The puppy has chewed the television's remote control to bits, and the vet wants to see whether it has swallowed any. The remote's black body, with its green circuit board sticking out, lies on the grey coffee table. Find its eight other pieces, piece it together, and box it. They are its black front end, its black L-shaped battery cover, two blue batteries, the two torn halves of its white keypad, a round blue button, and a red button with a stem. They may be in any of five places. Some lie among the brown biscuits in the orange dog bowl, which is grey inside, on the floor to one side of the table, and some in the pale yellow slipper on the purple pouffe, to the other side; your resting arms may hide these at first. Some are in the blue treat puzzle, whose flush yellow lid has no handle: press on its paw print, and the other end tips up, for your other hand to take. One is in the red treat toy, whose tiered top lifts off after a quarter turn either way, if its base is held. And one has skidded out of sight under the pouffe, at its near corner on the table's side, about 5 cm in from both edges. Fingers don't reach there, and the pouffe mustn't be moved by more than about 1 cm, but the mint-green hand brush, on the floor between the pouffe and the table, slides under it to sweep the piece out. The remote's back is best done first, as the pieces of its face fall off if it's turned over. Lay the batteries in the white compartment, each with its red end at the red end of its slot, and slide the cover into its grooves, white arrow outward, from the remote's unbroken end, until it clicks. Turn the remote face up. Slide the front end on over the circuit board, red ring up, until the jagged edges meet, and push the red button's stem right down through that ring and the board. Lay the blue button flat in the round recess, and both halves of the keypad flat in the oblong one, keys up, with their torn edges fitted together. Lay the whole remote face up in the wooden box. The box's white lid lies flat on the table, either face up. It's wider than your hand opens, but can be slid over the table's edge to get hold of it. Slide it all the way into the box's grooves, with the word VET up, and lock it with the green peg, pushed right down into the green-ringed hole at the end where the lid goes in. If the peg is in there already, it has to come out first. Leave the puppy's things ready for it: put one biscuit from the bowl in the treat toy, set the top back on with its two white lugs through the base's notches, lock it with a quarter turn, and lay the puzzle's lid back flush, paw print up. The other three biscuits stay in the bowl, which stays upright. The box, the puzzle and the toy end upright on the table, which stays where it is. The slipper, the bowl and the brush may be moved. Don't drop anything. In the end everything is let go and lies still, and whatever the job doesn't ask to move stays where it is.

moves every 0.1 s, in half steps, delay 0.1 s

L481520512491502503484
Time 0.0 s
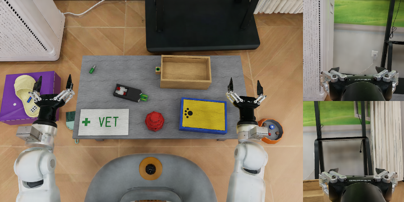C570 R596688342509498600599504491102e566689180 L422665334500508600599490501102e431684173

L463542525484504507484
L448546533481504509489e414488538
L467530520487502504500e429484521
L467530520487504507485
L464544526481506507485
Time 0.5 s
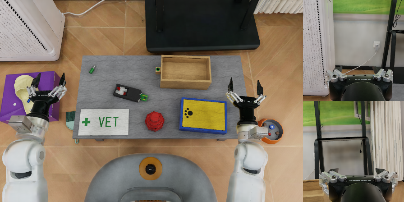C570 R596688342509498600599504491102e566689180 L415673339502520598600494499084e419682178

L448548533480504508489
L466528522489502505500e440476524
L466530522489504505484e433468522
L463546525483506508484
L451554530480504508489
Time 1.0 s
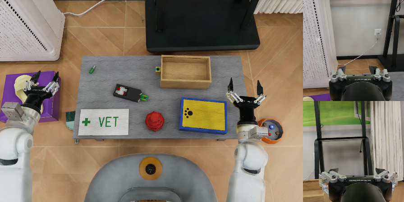C570 R596688342509498600599504491102e566689180 L406683345505534594600500495063e404677186

L473530521487502504500e443464527
L470532520487504504484e434452527
L461546523481506509484
L447554526479504509489
L470530518487504504500e451454530
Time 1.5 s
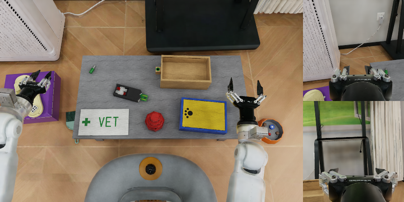C570 R596688342509498600599504491102e566689180 L397694351506548588599504491042e390668195

L466532513487504504485e446442527
L456548512481506509485
L449556513479504509489
L447554509479504509494e458442546
L446554504479506509500e458434546
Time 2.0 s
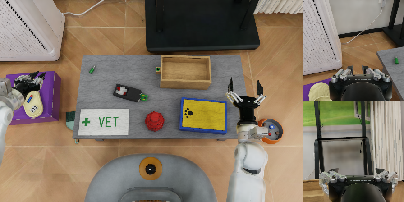C570 R596688342509498600599504491102e566689180 L388705355507561579599507485026e380657204

L442554500477506511500
L446556493477504508500
L445552489479504509500
L444552487479504509500e483462541
L444552484479504509500e486462541
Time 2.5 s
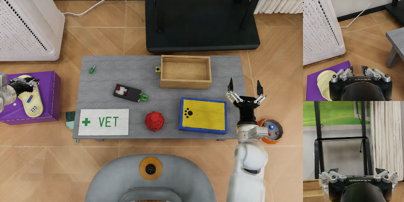C570 R596688342509498600599504491102e566689180 L375718353506576565597511478024e374647215

L442552480479506509500
L447554479477506508500
L464532488486502505500
L466532491487502504500
L459544483481504507500
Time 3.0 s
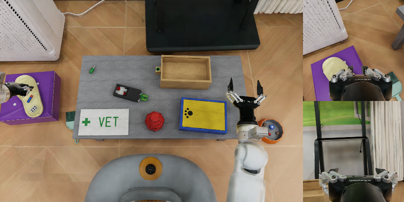C570 R596688342509498600599504491102e566689180 L364730349503586551595514471024e373643224

L452548482480502508500e506490544
L468532489487502504500e502488531
L472526491490502504500
L473526489490502504500
L478524491490502504500
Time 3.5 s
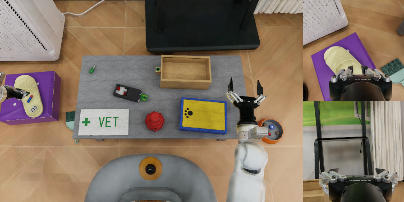C570 R596688342509498600599504491102e566689180 L355739345500592539593514466024e374642232

L480520494493502504500
L486516497494502503500
L487514495
L489510497496502501500
L489510497494502503500e504490518
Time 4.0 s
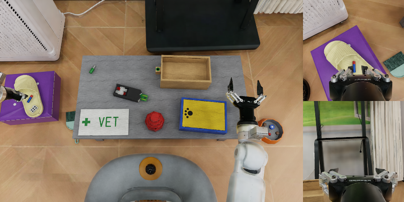C570 R596688342509498600599504491102e566689180 L351744343498594534592515464024e376642236

L492510500e502490520
L489510497496500501500
L490506496
hold
hold
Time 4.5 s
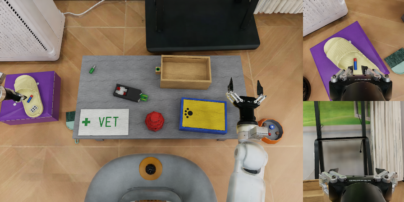C570 R596688342509498600599504491102e566689180 L349746343498595531592514463024e377642239

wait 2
L497524506510498499495
L493542510516496496495
L490552498513496496500
L490534501509496497500
L494526500
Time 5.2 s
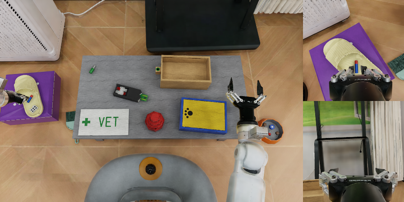C570 R596688342509498600599504491102e566689180 L348752344499592539593515466019e378645238

L496522504503498500500
L496520504
L494518503
L494516503
L496514504501498499500
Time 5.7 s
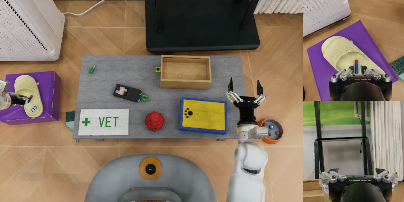C570 R596688342509498600599504491102e566689180 L347758345499591541593516467019e381648240

L497514503
L497512503
L499506501501500501480
L499502501501500501480
L499500499500500500489
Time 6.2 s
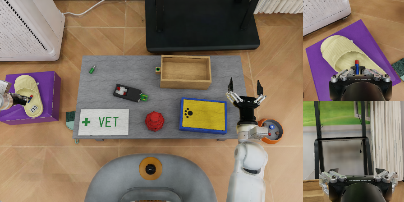C570 R596688342509498600599504491102e566689180 L347760346499591541593516467005e382650242

hold
hold
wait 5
L500500500500500500519
L500500500500500500519
L500500500500500500516
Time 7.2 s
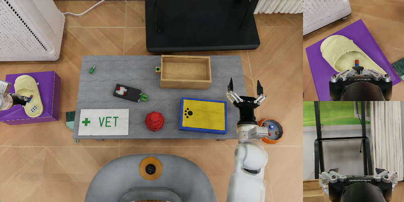C570 R596688342509498600599504491102e566689180 L347760346499591541593516467008e382650242

hold
hold
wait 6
L504456490
L508412479
L505434487
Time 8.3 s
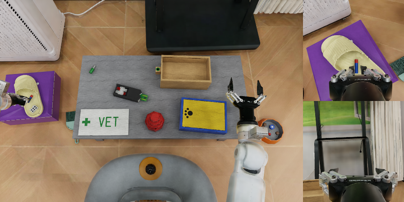C570 R596688342509498600599504491102e566689180 L347755344499591541594515468018e380648239

L513482499
L514508498
L507504499
L504504499
L503502500
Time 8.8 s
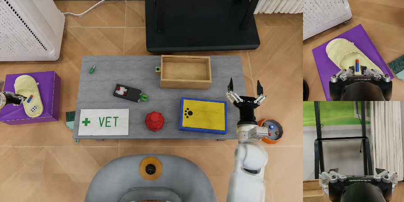C570 R596688342509498600599504491102e566689180 L348749343499591542593516468018e376644234

L501502499
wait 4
L498518504
L498532507496500501500
L498534507
L496518507
L491516503
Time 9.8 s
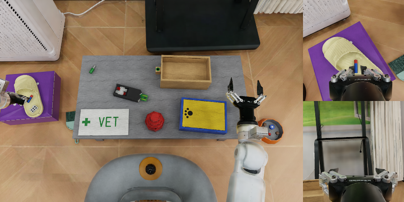C570 R596688342509498600599504491102e566689180 L348755344499592540593516467018e379647238

L496516504
L498516504
L498514504
L496512504
L498514504
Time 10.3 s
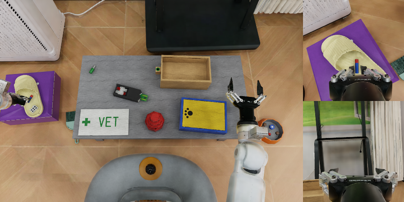C570 R596688342509498600599504491102e566689180 L347759345498592540593516467018e381649241

L497510503
L499506501499500501481
L499500501499500501481
L500498503500500500489
hold
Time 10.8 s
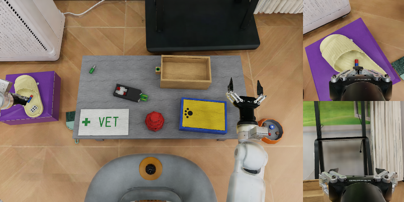C570 R596688342509498600599504491102e566689180 L347761345498592539593516467000e383650243

hold
hold
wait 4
L500500500500500500519
L500500500500500500519
L500500500500500500516
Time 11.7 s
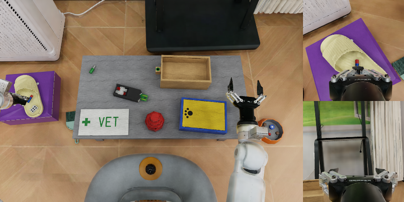C570 R596688342509498600599504491102e566689180 L347760346498592539593516467008e383649243

hold
hold
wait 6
L505456487
L509414478
L502432487
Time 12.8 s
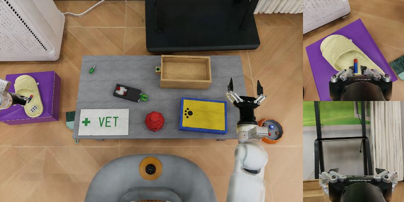C570 R596688342509498600599504491102e566689180 L347755344498592539593515468018e380648240

L508476500
L508502500
hold
hold
hold
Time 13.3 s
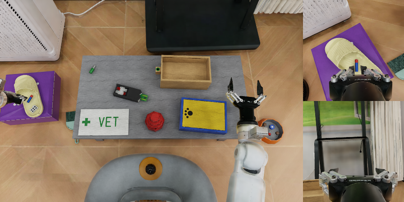C570 R596688342509498600599504491102e566689180 L348749343498592539593516467018e377644235

hold
L497518503
L496532507
L497534508499500501500
L497520506
L497516506
L496516504
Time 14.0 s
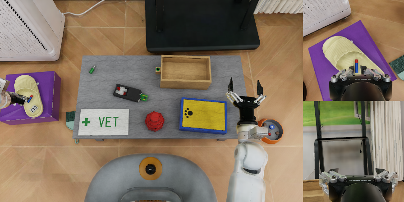C570 R596688342509498600599504491102e566689180 L348755345497592539593516468018e380647239

L497516503
L497514503
L498514504
L498514504
L500512503
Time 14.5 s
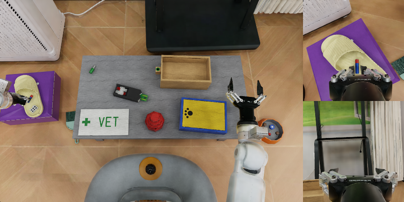C570 R596688342509498600599504491102e566689180 L347759345497592539593516468018e382649242

L499506501499500501481
L499502501499500501481
L500498503500500500489
hold
hold
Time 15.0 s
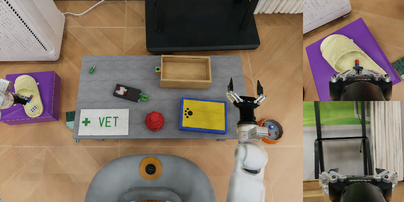C570 R596688342509498600599504491102e566689180 L347760346497592539593516468000e383650244

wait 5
L499500499500500500519
L499500499500500500519
L499500499500500500516
hold
hold
hold
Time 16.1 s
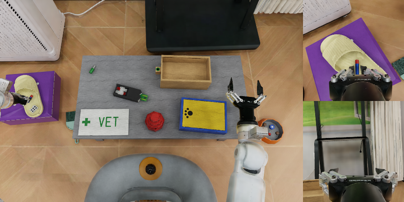C570 R596688342509498600599504491102e566689180 L347760346497592539593516468018e382649243

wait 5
L504456490
L510412479
L506430492
L514478506
L511504503
L504502502
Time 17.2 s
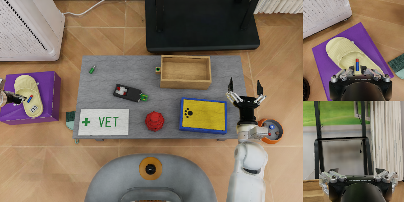C570 R596688342509498600599504491102e566689180 L348749343497592539593516468018e377644236

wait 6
L498518504
L498532507
L496534507
L493518504
L493514504
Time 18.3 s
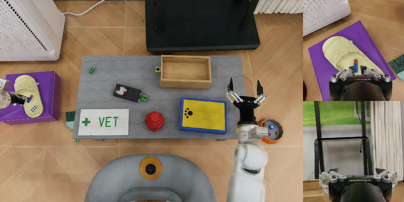C570 R596688342509498600599504491102e566689180 L348755344497592538593516467018e379647239

L497514506
L498516504
L496512504
L496512504
L497512506
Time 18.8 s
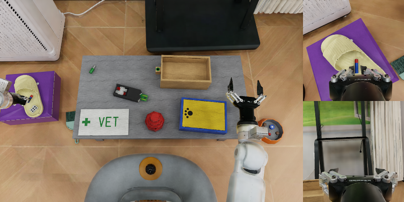C570 R596688342509498600599504491102e566689180 L347759345497592538593516468018e382649242

L498510504
L497504503500500500481
L497498500500500500481
L499498501500502500489
hold
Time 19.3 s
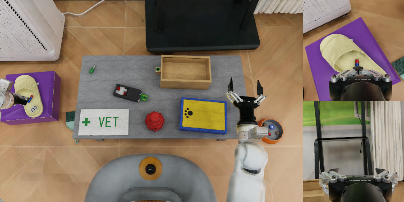C570 R596688342509498600599504491102e566689180 L347761346497592538593516468000e383650243

L496498501
hold
hold
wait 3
L500500500500500500519
L500500500500500500519
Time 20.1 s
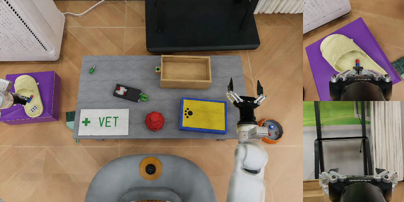C570 R596688342509498600599504491102e566689180 L347761346497592538593516467001e383650244

L500500500500500500516
hold
hold
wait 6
L504456490
L510412479
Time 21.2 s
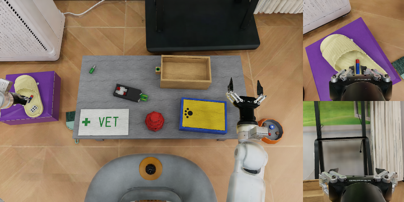C570 R596688342509498600599504491102e566689180 L347759345498592538593516467018e382649243

L503430489
L508476500
L509502497
L500502497
hold
